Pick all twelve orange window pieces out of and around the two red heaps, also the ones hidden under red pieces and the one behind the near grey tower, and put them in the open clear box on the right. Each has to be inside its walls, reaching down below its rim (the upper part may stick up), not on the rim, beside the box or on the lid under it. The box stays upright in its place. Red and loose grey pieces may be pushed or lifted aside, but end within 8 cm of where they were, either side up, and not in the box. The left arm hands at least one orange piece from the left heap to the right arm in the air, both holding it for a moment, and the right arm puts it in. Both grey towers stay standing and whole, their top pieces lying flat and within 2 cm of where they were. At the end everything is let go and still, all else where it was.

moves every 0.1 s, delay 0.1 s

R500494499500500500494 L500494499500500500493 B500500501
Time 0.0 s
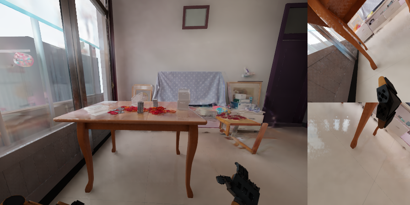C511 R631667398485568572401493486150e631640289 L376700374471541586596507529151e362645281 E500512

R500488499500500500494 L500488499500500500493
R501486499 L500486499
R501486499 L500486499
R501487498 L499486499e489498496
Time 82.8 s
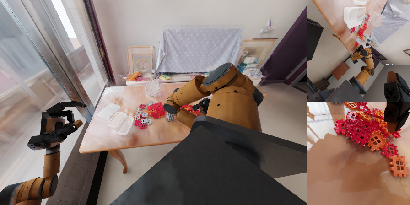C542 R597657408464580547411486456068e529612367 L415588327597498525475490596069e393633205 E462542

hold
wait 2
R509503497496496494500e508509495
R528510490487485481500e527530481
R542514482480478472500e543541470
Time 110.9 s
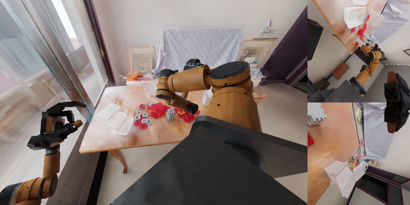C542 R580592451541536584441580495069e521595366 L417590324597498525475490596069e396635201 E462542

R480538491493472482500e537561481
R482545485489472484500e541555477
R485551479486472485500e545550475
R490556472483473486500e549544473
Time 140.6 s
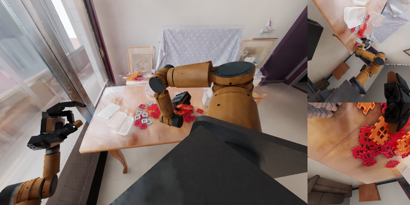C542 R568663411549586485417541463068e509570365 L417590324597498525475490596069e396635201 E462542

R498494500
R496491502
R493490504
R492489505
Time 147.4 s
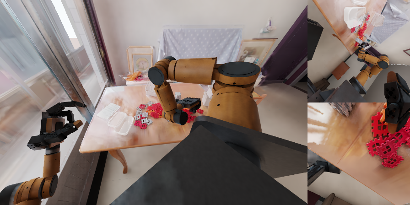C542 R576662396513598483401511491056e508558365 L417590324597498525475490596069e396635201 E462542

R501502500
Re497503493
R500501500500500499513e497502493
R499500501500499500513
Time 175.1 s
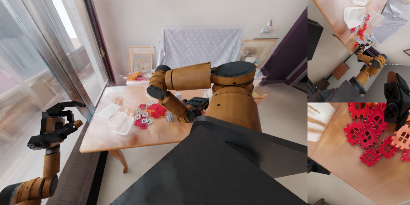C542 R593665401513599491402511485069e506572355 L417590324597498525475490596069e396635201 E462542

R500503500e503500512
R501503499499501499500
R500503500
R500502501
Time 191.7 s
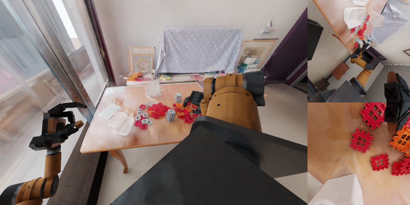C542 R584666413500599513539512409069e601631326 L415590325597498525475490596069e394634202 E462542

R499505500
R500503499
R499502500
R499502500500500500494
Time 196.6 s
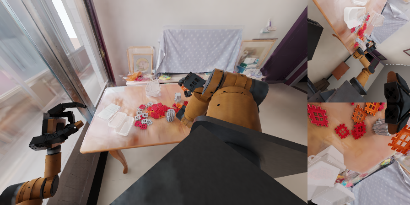C542 R570625448509578562511561421050e560631349 L415590325597498525475490596069e394634202 E462542

R514450544520520504500e455478530
R520450540518522505500e455472530
R525452534516524506500e455466529
R529456528513525506500e456460528
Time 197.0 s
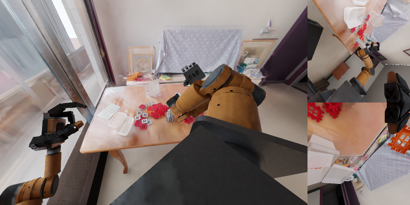C542 R580604466529559575484580443050e541620361 L415590325597498525475490596069e394634202 E462542

R532462521510526506500e458454526
R534468514508526507500e461449524
R533477508504526508500e465445521
R531485504501525508500e469441518
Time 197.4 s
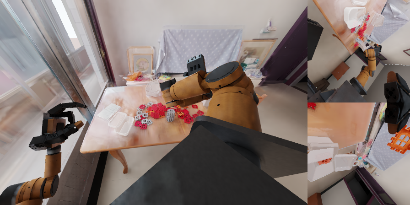C542 R595591472554555564458583464050e525599372 L415590325597498525475490596069e394634202 E462542

R526492500498524509500e475439515
R521499496495522510500e479437511
R514504493493519509500e485437509
R509508492491517509500e491438506
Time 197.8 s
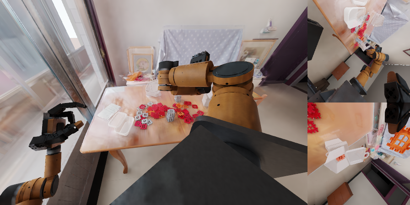C542 R605590470565565538439575476050e516573377 L415590325597498525475490596069e394634202 E462542

R503510492489514510500e496439503
R497511491488512509500e500442501
R493511491488509508500e504446499
R488510492488506508500e507450497
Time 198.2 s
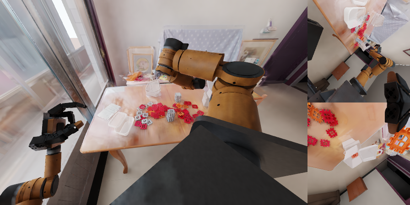C542 R605595466562578512426563476050e516549378 L415590325597498525475490596069e394634202 E462542

R486508492488505507500e509455496
R485506494490503506500e510460496
R485504495491501505500e511467496
R487503496492500505500e510472495
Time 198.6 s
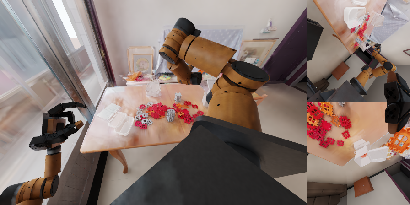C542 R599598463555583495420552470050e519532376 L415590325597498525475490596069e394634202 E462542

R489502497494500504500e508478496
R492501497496500502500e506485498
R495500499e504492499
R498500500e501497499
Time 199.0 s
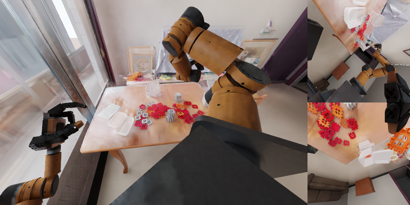C542 R596599462552585490418547467050e522525375 L415590325597498525475490596069e394634202 E462542

hold
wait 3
R504498500500502502500e504495502
R515495500503507506500e515488509
R530492498507514510500e528481518
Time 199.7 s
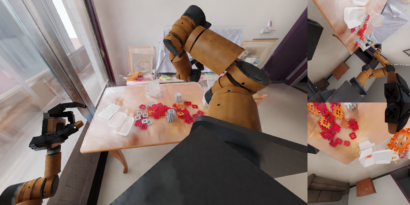C542 R599598462548587490415544472050e527522378 L415590325597498525475490596069e394634202 E462542

R543495493508520514500e541476523
R551502485508525518500e553474526
R554513476507529521500e563475525
R550525467504531523500e568481523
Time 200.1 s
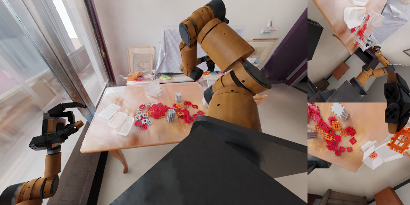C542 R620598455521597488403522511050e547513387 L415590325597498525475490596069e394634202 E462542

R540535460501530523500e569488519
R527541458500528522500e565495515
R514541460498524520500e556501511
R505534468497518515500e543504507
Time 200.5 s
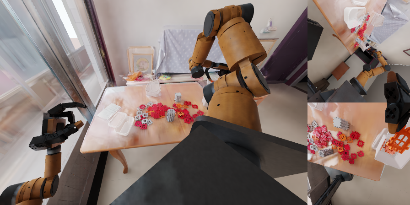C542 R632614437483598486414492550050e571509393 L415590325597498525475490596069e394634202 E462542

R500521481498510509500e526504504
R499508493499504504500e509501501
hold
hold
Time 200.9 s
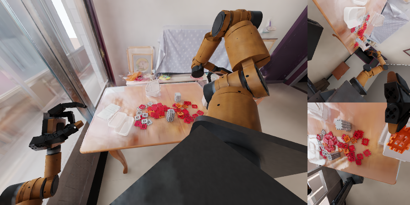C542 R632619433474596487420486558050e580510395 L415590325597498525475490596069e394634202 E462542

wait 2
R502503499
R504506499
R503507499
R501508499
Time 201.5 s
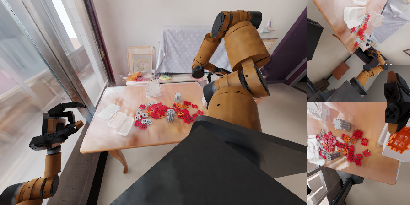C542 R633622433474596487420486558050e580512395 L415590325597498525475490596069e394634202 E462542

R501508499
R501508500
R500505500
R500503499
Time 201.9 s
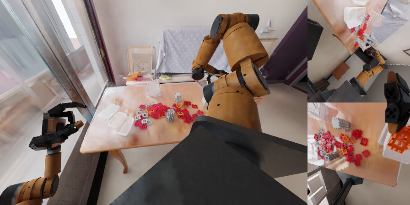C542 R633625433474596487420486558050e580513397 L415590325597498525475490596069e394634202 E462542

R500501500500500500520
R500500500500500500520
R500500500500500500506
hold
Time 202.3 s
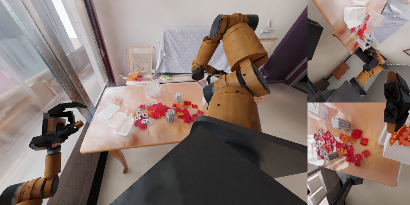C542 R633625432474596487420486558070e580514397 L415590325597498525475490596069e394634202 E462542

hold
hold
hold
R500497500
R500494500
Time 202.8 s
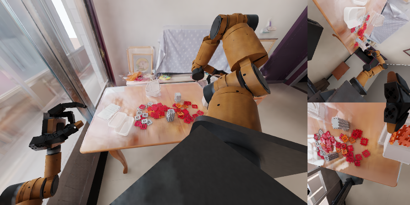C542 R633625432474596486420486558069e580513397 L415590325597498525475490596069e394634202 E462542

R500490500
R500487500
R500486501
R500486501
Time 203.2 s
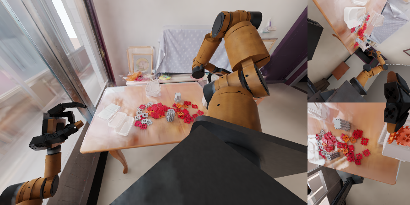C542 R633620432474596486420487558069e581510394 L415590325597498525475490596069e394634202 E462542

R499486501
R499486501
R500486500
R500487500
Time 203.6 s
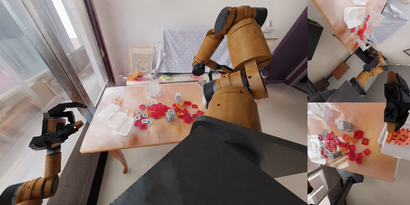C542 R633614432474596486420487558069e581507391 L415590325597498525475490596069e394634202 E462542

R500492501
R500498501
hold
hold
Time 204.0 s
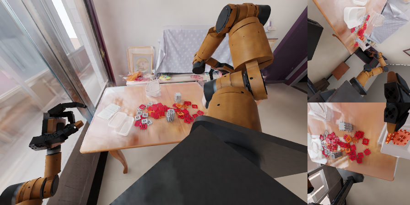C542 R633612433474596486420486558069e580506390 L415590325597498525475490596069e394634202 E462542

R499498501501499499500e497500500
R498494504502498496500e489500500
R495490509504497492500e477501502
R491487513506496488500e467504503
R486486515507494485500e458508503
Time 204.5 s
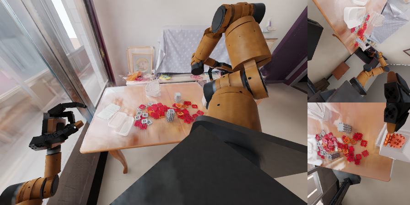C542 R631608436486599492416492554069e571507391 L415590325597498525475490596069e394634202 E462542

R480488516508491484500e451513502
R474493516508488483500e446519501
R468501514507485483500e443528501
R463512510505483484500e443536500
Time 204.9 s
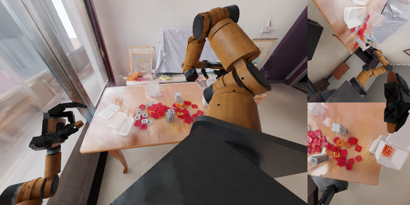C542 R620605444510599506408507538069e550516391 L415590325597498525475490596069e394634202 E462542

R461522504503482486500e446543498
R461532497501482488500e451548496
R463540490499482490500e457552494
R468545483497482492500e463553491
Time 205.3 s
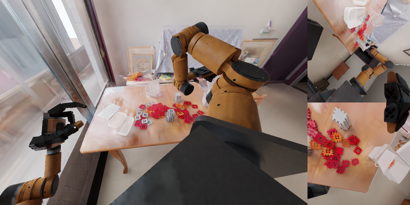C542 R602618444525596515404523513069e530534390 L415590325597498525475490596069e394634202 E462542

R474546477496484494500e471551489
R480544474495487496500e478545489
R487538474494490498500e485537490
R492528479495493499500e490527492
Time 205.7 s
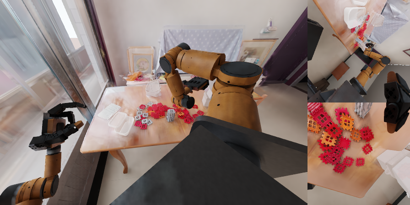C542 R593636434527595514404528492069e519553386 L415590325597498525475490596069e394634202 E462542

R496516487497496499500e495516495
R499506495e498506498
hold
hold
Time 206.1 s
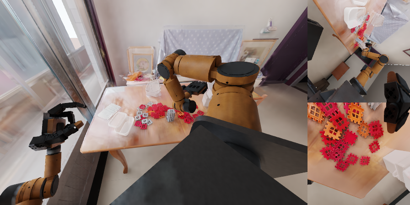C542 R592640431527595513405528488069e517559385 L415590325597498525475490596069e394634202 E462542

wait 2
R498504503500496500500e499508499
R491517508499486498500e498528496
R484535508497477497500e499549493
R481549500494474499500e503558489
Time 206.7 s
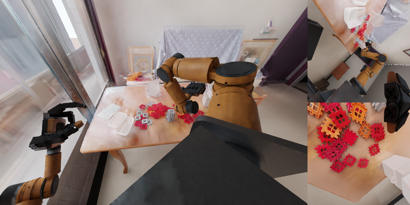C542 R587648434525595517410529468069e517569383 L415590325597498525475490596069e394634202 E462542

R485551489491477501500e506553488
R492536487493485501500e506535491
R498514493497495500500e503514496
R500502498
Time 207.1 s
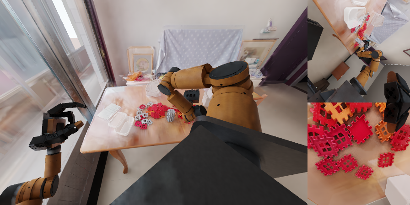C542 R583662430520597514419524446070e519585380 L415590325597498525475490596069e394634202 E462542

R500500500
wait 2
R501505500
R501510499
R501509499
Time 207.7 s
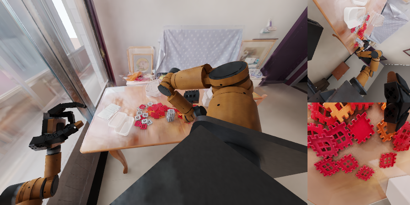C542 R583665430520597514419524446070e519586379 L415590325597498525475490596069e394634202 E462542

R500506500
R500505500
R500505500
R504503495
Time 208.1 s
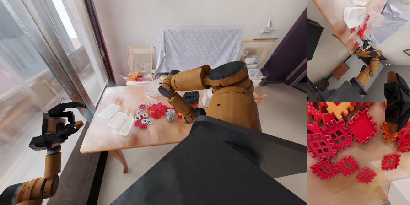C542 R583667431520597514419524446069e520589378 L415590325597498525475490596069e394634202 E462542

R507501490
R508501488
R508501488
R505501492
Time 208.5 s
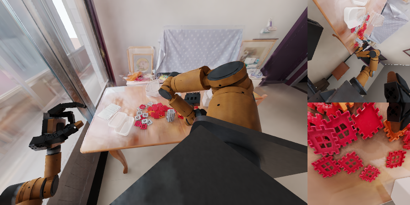C542 R586667426519597514419524446069e520591377 L415590325597498525475490596069e394634202 E462542

R505500493
R506500491
R504501494
R504501495
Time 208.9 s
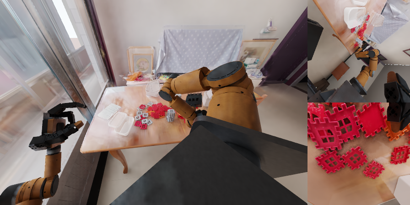C542 R588667423520597514419524446069e520593376 L415590325597498525475490596069e394634202 E462542

R505500493
R503494495
R501488499
R500492500
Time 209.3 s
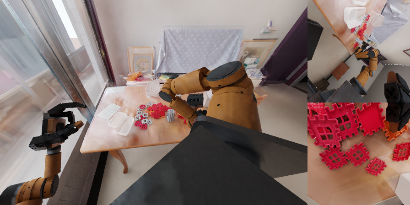C542 R589665421520597513419524446069e520593376 L415590325597498525475490596069e394634202 E462542

R500492500
R500488500
R500486501
R500487501
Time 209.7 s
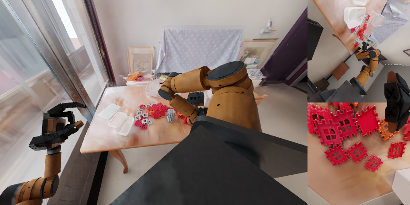C542 R589660421520597513419524446069e519591376 L415590325597498525475490596069e394634202 E462542

R500493500e493498492
Re496500493
hold
hold
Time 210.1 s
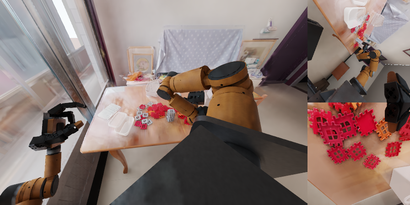C542 R589659421520597514419524447069e517589374 L415590325597498525475490596069e394634202 E462542

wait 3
R498500498501502500500e498497499
R494502491502509500500e493489499
R489505479502517500500e489480499
R486508468500521501500e487477498
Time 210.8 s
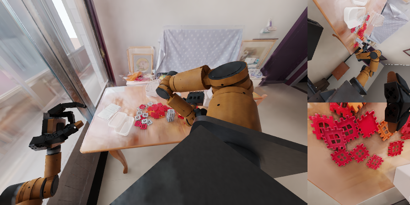C542 R587659417524596513413527459069e515585374 L415590325597498525475490596069e394634202 E462542

R486509464498520502500e489479498
R489507474498513502500e493486498
R495503489499505501500e497494499
R499501498
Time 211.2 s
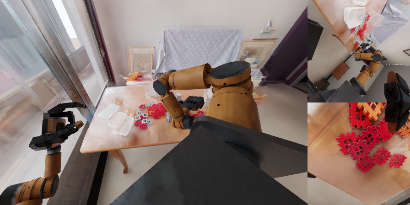C542 R583662406524597506406524477069e511579373 L415590325597498525475490596069e394634202 E462542

hold
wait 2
R500505500
R500509500
R501508499
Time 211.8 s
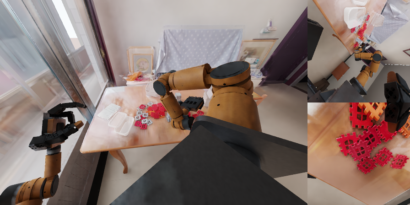C542 R583664406524597506406524477069e512580373 L415590325597498525475490596069e394634202 E462542

R501506500
R500506500
R500506500
R505504497
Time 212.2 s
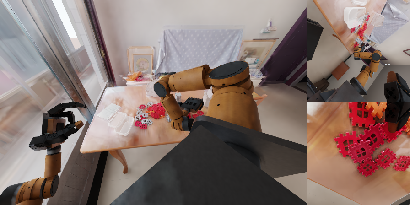C542 R583666406524597506406524477069e512583373 L415590325597498525475490596069e394634202 E462542

R509502494
R509501495
R508500496e498503493
R507500496e497502493
